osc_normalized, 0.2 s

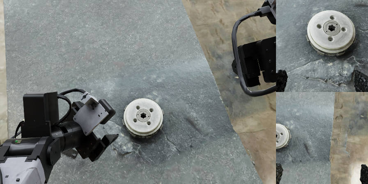R 274 -260 302, 44 1 -90, 2 -100 0, 94. L 300 53 94, 26 -65 -71, -91 -41 4, 82. Camera 95 21 700, 40 -11 -91, -26 -96 0

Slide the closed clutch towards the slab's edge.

[0.000, 0.000, 0.000, 0.000, 0.000, 0.000, -1.00, 0.003, -0.030, -0.028, -0.007, -0.010, -0.044, -0.72]
